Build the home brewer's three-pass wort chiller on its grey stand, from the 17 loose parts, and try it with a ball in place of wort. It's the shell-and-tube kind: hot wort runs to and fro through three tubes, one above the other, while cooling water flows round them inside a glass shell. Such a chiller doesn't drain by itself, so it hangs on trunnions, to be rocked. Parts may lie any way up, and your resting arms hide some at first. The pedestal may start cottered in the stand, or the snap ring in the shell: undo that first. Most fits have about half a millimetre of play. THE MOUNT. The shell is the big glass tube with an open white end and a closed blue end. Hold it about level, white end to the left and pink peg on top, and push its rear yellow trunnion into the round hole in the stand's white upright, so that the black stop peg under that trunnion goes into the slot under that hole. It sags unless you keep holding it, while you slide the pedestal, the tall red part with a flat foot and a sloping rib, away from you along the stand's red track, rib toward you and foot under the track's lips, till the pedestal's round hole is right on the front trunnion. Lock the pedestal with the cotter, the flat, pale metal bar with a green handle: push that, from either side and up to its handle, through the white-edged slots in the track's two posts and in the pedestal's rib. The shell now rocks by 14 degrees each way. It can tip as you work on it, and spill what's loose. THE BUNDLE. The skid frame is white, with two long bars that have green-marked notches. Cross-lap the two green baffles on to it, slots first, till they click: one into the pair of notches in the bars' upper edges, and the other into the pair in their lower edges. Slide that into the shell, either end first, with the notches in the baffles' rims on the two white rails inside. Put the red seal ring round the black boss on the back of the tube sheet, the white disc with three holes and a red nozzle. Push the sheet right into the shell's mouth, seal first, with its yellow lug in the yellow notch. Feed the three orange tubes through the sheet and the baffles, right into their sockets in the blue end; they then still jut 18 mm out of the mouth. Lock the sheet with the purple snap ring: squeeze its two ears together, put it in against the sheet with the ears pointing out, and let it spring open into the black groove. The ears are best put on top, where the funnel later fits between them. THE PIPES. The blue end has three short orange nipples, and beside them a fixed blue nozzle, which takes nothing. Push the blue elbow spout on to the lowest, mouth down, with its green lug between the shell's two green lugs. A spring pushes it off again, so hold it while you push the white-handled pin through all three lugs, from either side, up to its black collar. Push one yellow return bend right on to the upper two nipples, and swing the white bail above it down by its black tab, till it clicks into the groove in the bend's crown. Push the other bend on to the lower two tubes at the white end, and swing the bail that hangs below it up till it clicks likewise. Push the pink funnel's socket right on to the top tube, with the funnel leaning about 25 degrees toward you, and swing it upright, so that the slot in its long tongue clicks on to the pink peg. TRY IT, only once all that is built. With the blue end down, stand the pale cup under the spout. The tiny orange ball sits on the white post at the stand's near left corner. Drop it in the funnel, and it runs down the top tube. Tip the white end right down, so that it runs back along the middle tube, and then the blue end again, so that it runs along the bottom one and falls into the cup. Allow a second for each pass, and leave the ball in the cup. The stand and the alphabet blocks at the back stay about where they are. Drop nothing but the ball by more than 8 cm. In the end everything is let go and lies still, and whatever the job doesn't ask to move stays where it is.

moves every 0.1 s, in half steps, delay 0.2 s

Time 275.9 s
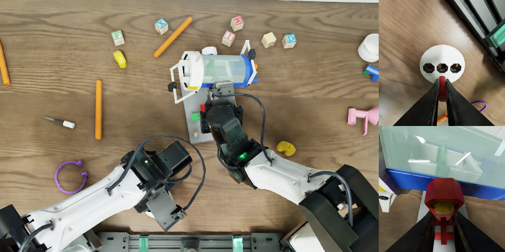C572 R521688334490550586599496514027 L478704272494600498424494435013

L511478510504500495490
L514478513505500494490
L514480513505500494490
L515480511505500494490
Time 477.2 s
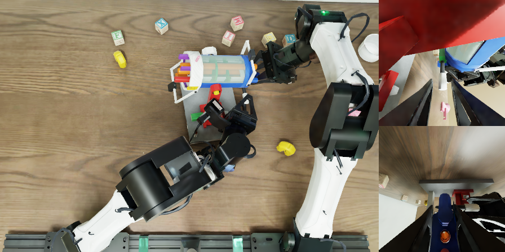C572 R550693353435576491516501401035 L550691335540508591521402500035

R504500502
R518502504498500499500
R531502506 L500500500
R535500510502498496500
R538508514504496491500
R532512511502496492500
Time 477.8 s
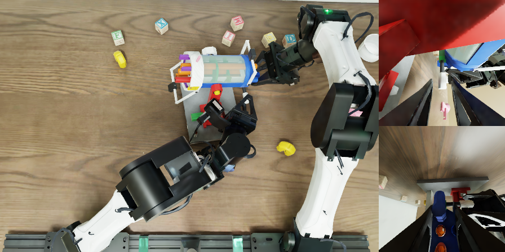C572 R553691351435575490515499401035 L550691335540508591521402500035

R530514512502496492500
R530516512501496494500
R530520512501496494500
R530522512501496494500
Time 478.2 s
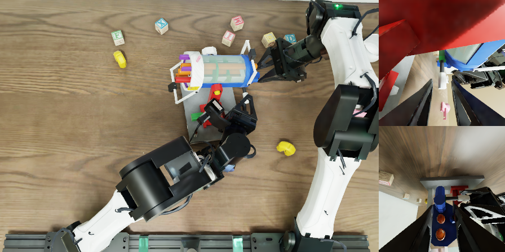C572 R555687352436576491515500401035 L550691335540508591521402500035

R529526509499496493500
R529528509499494493500
R531528510501494494500
R526520506504492500500
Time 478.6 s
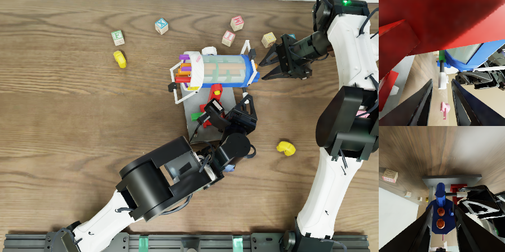C572 R557684352436576491515501401035 L550691335540508591521402500035

R521512499507492503500
R521514503512488503500
R521516508517486501500
R528514502528480502500
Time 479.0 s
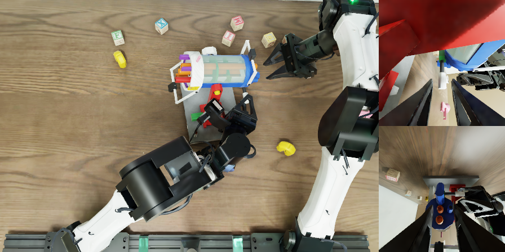C572 R560683352435576492517504402035 L550691335540508591521402500035

R537512493534474503500
R557502478554458503500
R572496470573444504500
R578496457590430501500 L482504478498496499500
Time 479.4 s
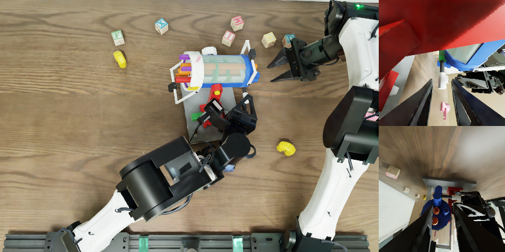C572 R564684350434574495526517405035 L550691335540508591521402500035

R575502449601420497500 L463508456496492498500
R564506440607416493500 L475496437493496501500
R559510437612414489500 L493474435493500501500
R550512433612414484500 L548432478494510499500
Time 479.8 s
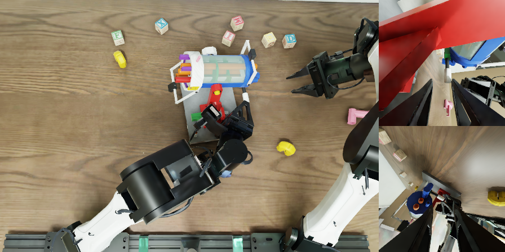C572 R575682340432573507551554433035 L547695329540513591525403503035

R543514432614414479500 L589398522496518498500
R534516428614416474500 L602374551499520493500
R528518427614418470500 L594362558498522490500
R520522425614420465500 L564362566498520499500
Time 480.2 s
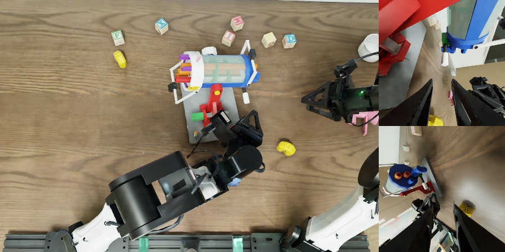C572 R582682326432571520571570490035 L558689326546523586534406507035

R513524426614420461500 L546358571500518504500
R504528427610422455500 L528342571503518504500
R497530428609426452500 L518332569505520504500
R487536439595434454500 L497330567507518508500
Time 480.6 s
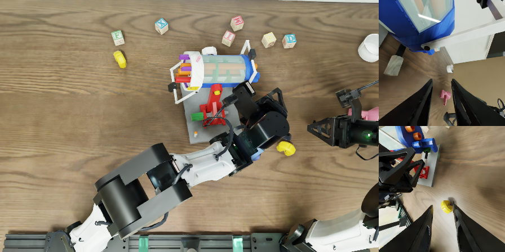C572 R583685308435567536573541554035 L566673337550534580544411510035

R482540449581442459500 L478332569511518510500
R488546474555458473500 L449370584517516524500
R496550489532474484500 L427408598522514537500
R502536501517486493500 L420444595523512544500
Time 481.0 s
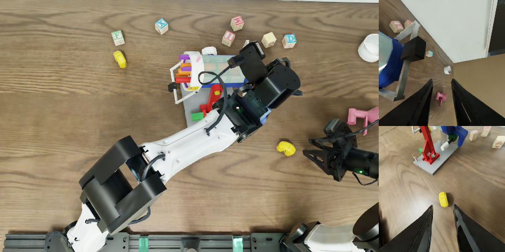C572 R580691298437564544561505579035 L563658347551539576554416507035

R499528497506492501500 L421462587521512545500
R501518498 L407490589518514555500
R503518499 L392512597514516564500
R503516499 L400530585508522566500
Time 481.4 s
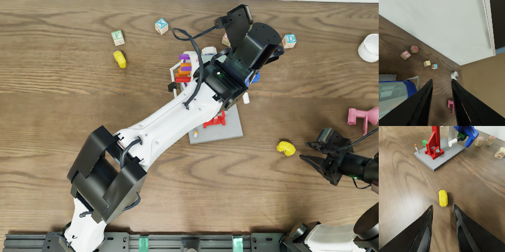C572 R580693298437563546556497582035 L549655360545546577573432498035

R503516499 L414548570503528563500
R502512501 L417558558497534563500
R502508501 L410558555493536561500
L395558552491542562500
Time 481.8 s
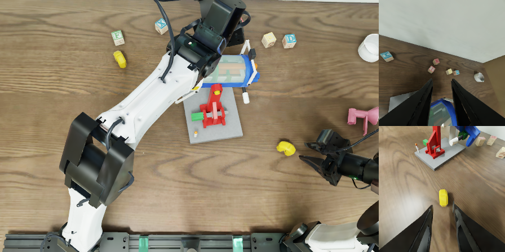C572 R580695298436562545556497583035 L530664370533561572591461491035

L386558550489546561500
L393552540489548552500
L400546532489548546500
L399546521486550540500
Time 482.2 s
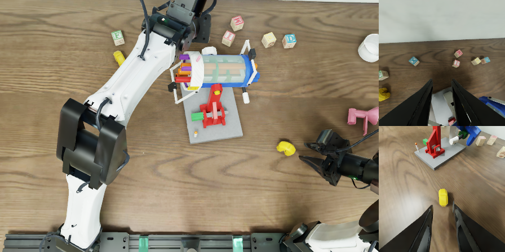C572 R580696298436562545556497583035 L509676375523578558597489477035

L392546517482554538500
L371550505477560534500
L359554499475568530500
L353550483474574523500
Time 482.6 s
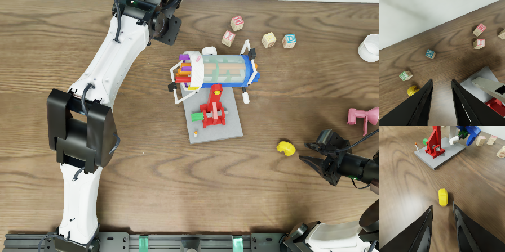C572 R580696298436562545556497583035 L488685373516590540589504455035

L356546476475580515500
L378538468479578501500
L397530469486574493500
L446534492497556492500
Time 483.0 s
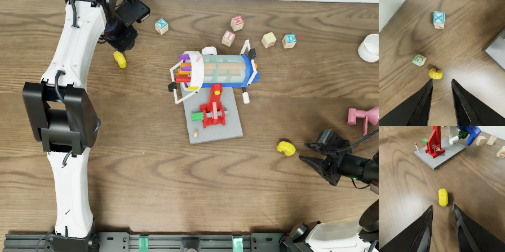C572 R580696298436562545556497583035 L459692365515598513569499428035

L489540515506538492500
L508532520508522493500
L515524511503512493500
L513522502499506493500
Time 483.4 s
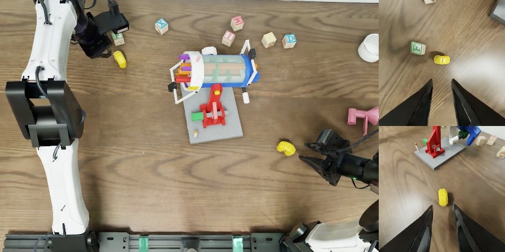C572 R580696298436562545556497583035 L450695364519598509552498415035

L511520501496502494500
L509518500496502494500
L508516502496500494500
L508514502
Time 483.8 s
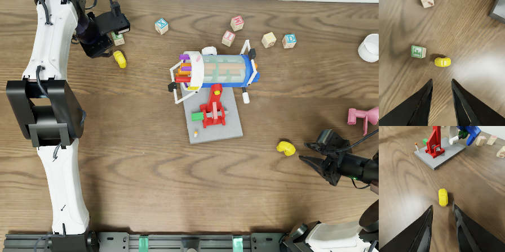C572 R580696298436562545556497583035 L450696364520597509550497414035

L505508503
L503500504
L500496504
L500494504
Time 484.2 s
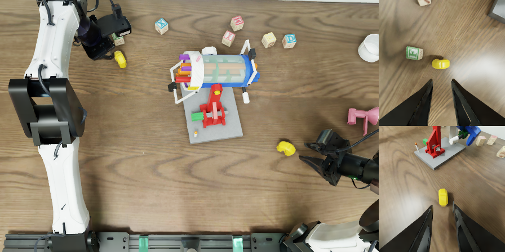C572 R580696298436562545556497583035 L451698363523597507550494414035

L498496504
hold
hold
hold
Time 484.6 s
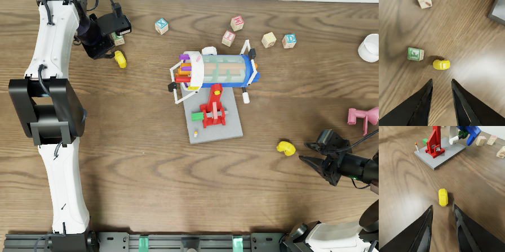C572 R580696298436562545556497583035 L451698364523597508550495413035

hold
R486506507504496506520 L508512502498496499540
R472514513508492515520 L516524508499492497540
R466518515512492521509 L520536509497492496521
R464516516515490525500 L522548506495492497500
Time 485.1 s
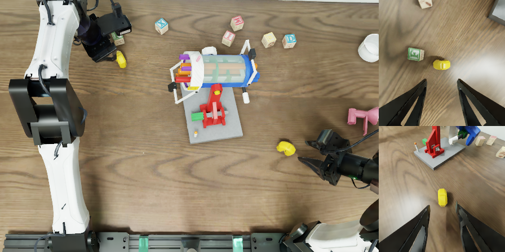C572 R580697299435560546556498583055 L452698365523597509551496414074

R465512519517492524500 L518556500493494497500
R466512519518492522500 L514558498494494499500
R466510519517496519500 L512552494494496499500
R469510519516496518500 L510546494494498499500
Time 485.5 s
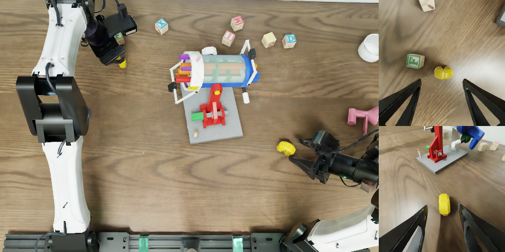C572 R575701301426549546553500585055 L455704368524597510553496415077

R471506515514498518500 L508542493
R474506512513498515500 L507542494
R485500508508500511500 L502532492496500500500
R496496505506502507500 L498524490497502501500
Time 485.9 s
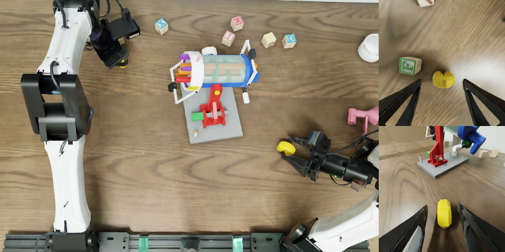C572 R572704303422540549553499585055 L456709368524597509553495415077

R498494504 L497518492
R499496502 L497514492
L497510492
L497510492
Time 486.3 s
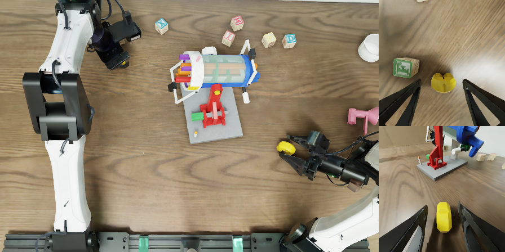C572 R572704303422537550554499584055 L456710368524597509553495415077

L497510492
L497504496
hold
L497496501
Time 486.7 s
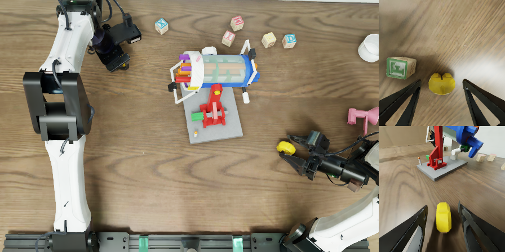C572 R572704303422536550554498584055 L456712367524597507553494415077

L498496499
L497494501
L497494501
L499492502
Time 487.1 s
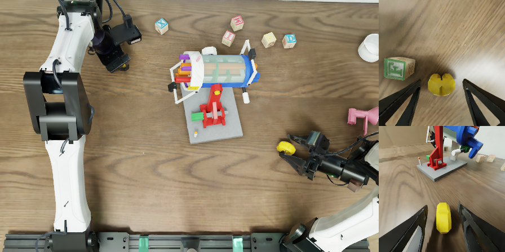C572 R572704303422536551553498585055 L456713367524597507552493415077

L499492502
L499492502
L499492502
R500500500500500500483 L498492504502500501483
R500500500500500500483 L496490503504502502483
R500500500500500500492 L498490504504502502491
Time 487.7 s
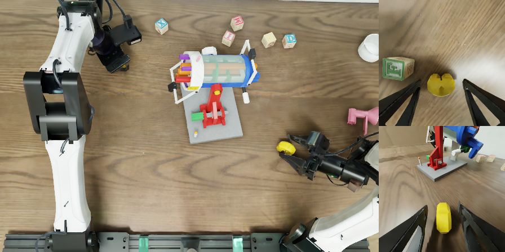C572 R572704303422536551553498585046 L456713367524597507552493415069

L498492504
L498490504
L498490504
L498490504
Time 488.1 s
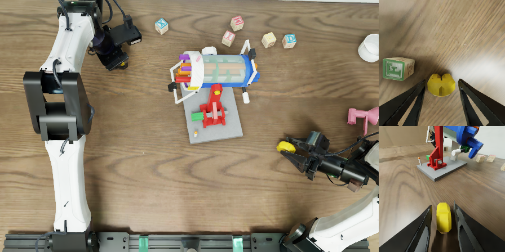C572 R572704303422536551553498585039 L456713367524597507551494414060

L498490504
L498492504
L497494501
L499496502
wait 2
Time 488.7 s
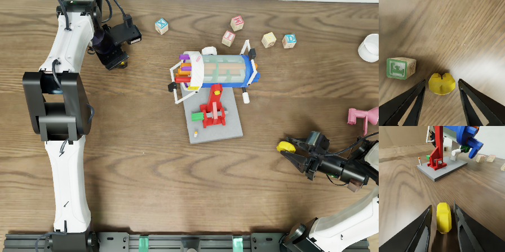C572 R572704303422536551553498585039 L456712367523597508551495414060

hold
R500500500500500500461 L500502500500498500460
R500500500500500500461 L500502500500498500460
R500500500500500500479 L500502500500500500460
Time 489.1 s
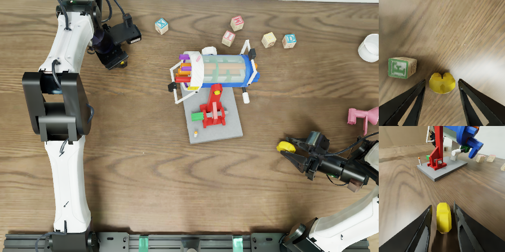C572 R572704303422536551553498584021 L456712367523597508551495414045

R500500500500500500479 L501502498498500499460
R500500500500500500479 L499502497498498499460
L500502500
hold
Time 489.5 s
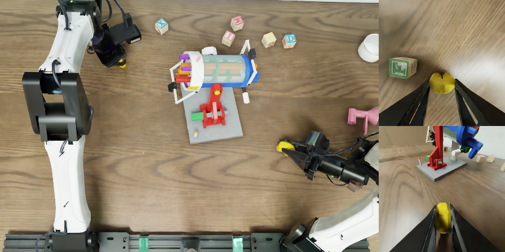C572 R572704303422536551553498584022 L456712367523597509551495414045

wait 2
R506468507504500497490 L500470504502500496490
R513438515507500494490 L498438508503498493490
R515432525479502499490 L508420515507480481490
R516440536454504503490 L516422517507462468490
R512470541419512512490 L529422509503438446490
R509492542395520521490 L540422504498424430490
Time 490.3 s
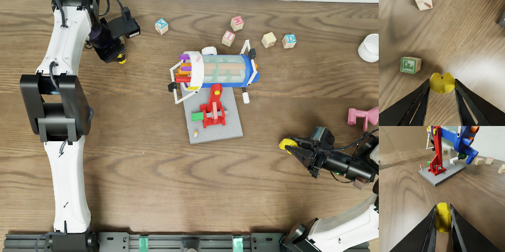C572 R573695307420539546554512583022 L458701369529595514559494420045

R510496545384530520490 L552422485488420414490
R510498545379536518490 L560426471479420404490
R505492545378542511490 L563430450468428394490
R505490546380546505490 L565432433458436387490
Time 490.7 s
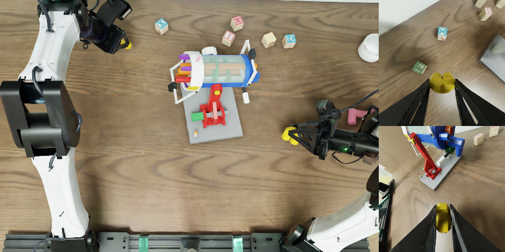C572 R573692315419550532557553563022 L465690371549581533578476442045

R502488547380552501490 L563436408448450385490
R500488547380556496490 L562440388442460384490
R496484545383562491490 L557450366437472390490
R495482542388564484490 L552460352430482396490
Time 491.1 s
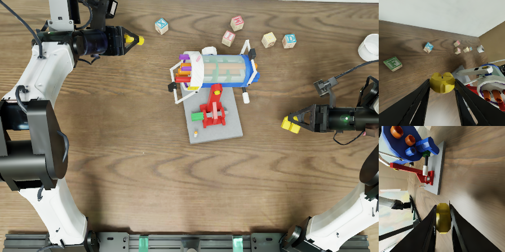C572 R573690325422561516563577510022 L476677362573551545567432469045

R494480541390570479490 L560474360431500412490
R492480540395574474490 L570486372435512427490
R490478540398578472490 L566504421452512453490
R488476539401582466490 L562518458465506475490
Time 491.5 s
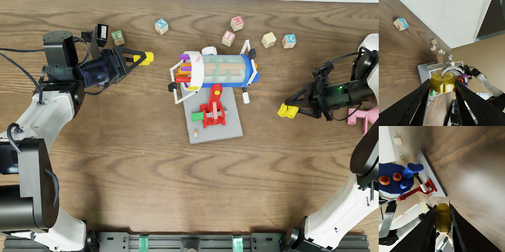C572 R571687333429571502561563452022 L483667344587524543531405490045

R485474537407586463490 L539518483477502487490
R483474536411588458490 L518520491483500494490
R474476545431574467490 L503524495486498498490
R469482556449560476490 L502524496489498499490
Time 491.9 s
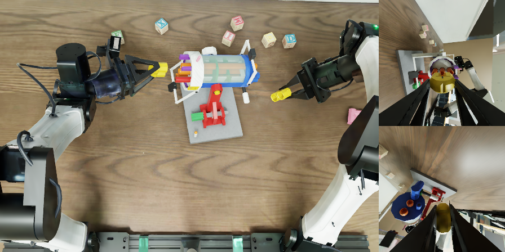C572 R567683340440579490538517409022 L491665339591518537520402500045

R480500550471538486490 L502522496491498500490
R494512541485522490490 L502524496493498501490
R505510522493512492490 L502520496493500501490
R504502511497506492490 L501516498
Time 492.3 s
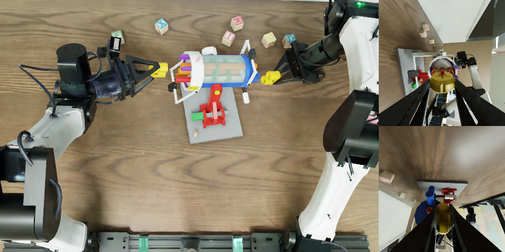C572 R563684348442580488521501402022 L491666339591519538519402502045

R504494506499504493490 L502512501
R504492506501502494490 L502510501
R504492506502500492490 L502508501
R504492506502500492490 L500506500
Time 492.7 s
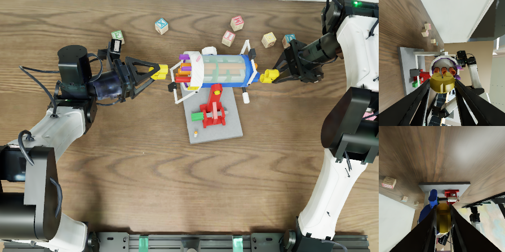C572 R564685348442581488518499402022 L491667339591520537520402504045

R504496502501500494490
hold
hold
hold
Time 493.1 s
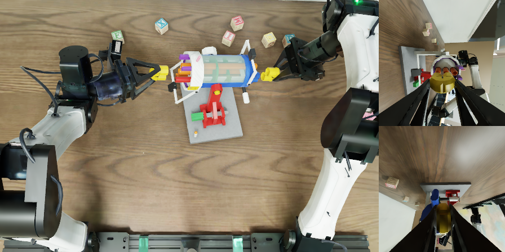C572 R564684349444582489518499402022 L491668339591520537520402505045

hold
hold
hold
R498500504 L506500501502498501490
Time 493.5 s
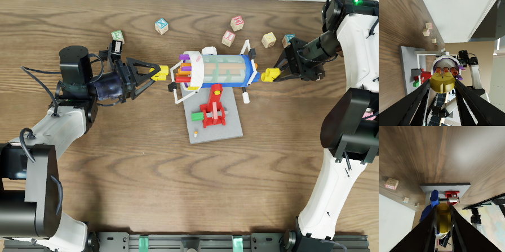C572 R564685349444582489518499402022 L491668339591520537520402504045

R496502509 L513502500
R489498515500498504490 L518502500504496502490
R482500518498500508490 L518504500
R485506517498500508490 L517504501
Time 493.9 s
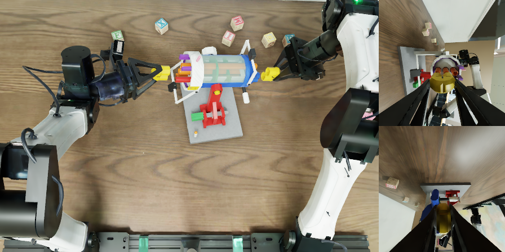C572 R564683350444582489519500402022 L493668338591520537521402502045

R486506515498500508490 L514504502
R489504515499500506490 L512504503
R488504516501500507490 L511508505
R489510515499500502490 L507506503
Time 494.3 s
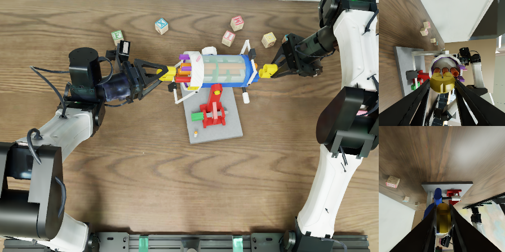C572 R562684352444582488519499402022 L496668338591520537521402501045

R490516511498498499490 L504504502
R485508508501500498490
R484502506504500497490
R484504501500500500490
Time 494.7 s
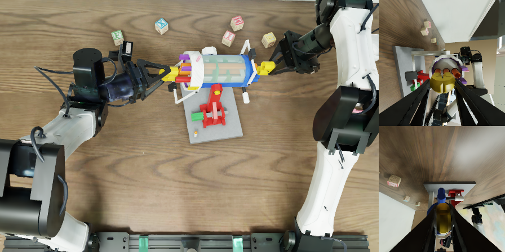C572 R561685354444582488520499402022 L497669339590521538522402502045

R484508497496500500490
R491506496
R496506498
R500506500
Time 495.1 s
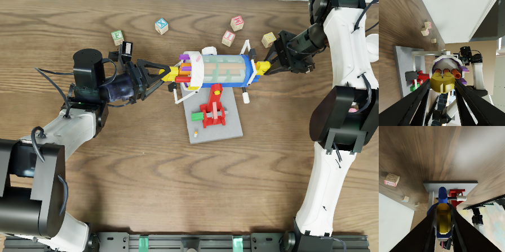C572 R558685354445582487521499402022 L497669339590520539521402503045

R500506500
R500506500
R500506500
R500506500
R501506498
R501506498
R501506498
R501504498
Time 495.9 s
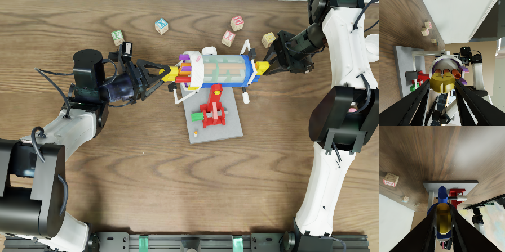C572 R558685354445582487521498402022 L497669339590520539521402504045

hold
hold
hold
hold
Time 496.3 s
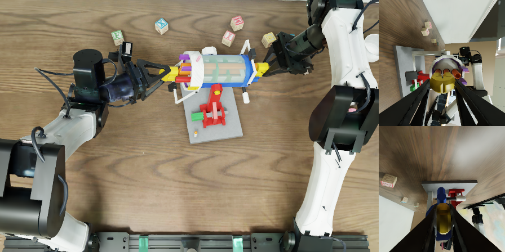C572 R558686353445582486521497402022 L497669339590520539521402504045

R498492508504500500490
R498484514509500500490 L504500500
R494490508504500500490 L506500501503500499490
R491496500502500501490 L506500501
R489494499 L505506503
R486492498 L507508503
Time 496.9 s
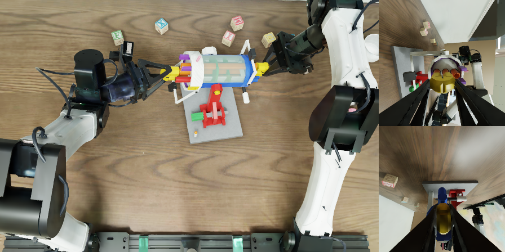C572 R558686354445582487520498402022 L498669339590519539520402501045

R484490497 L507510503
R482490496 L509512504
R482490496 L508512502
R482490496 L508512502
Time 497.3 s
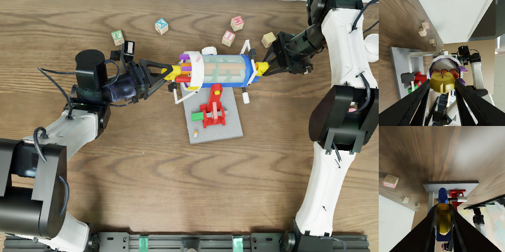C572 R558686354444582487520498402022 L498668339590519539520402500045

R482490496 L508512502
R482490496 L509512500
R482490496 L509512500
R486492496 L509512500
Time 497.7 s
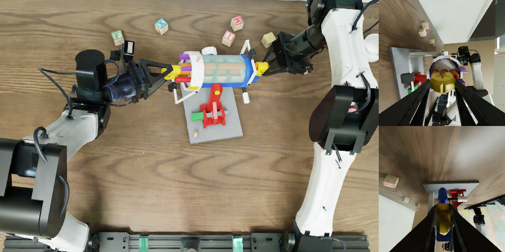C572 R557686354445582487520498402022 L498668339590519540520402500045

R490494498 L509512500
R490494498 L509512500
R490494498 L509512500
R490494498 L509512500
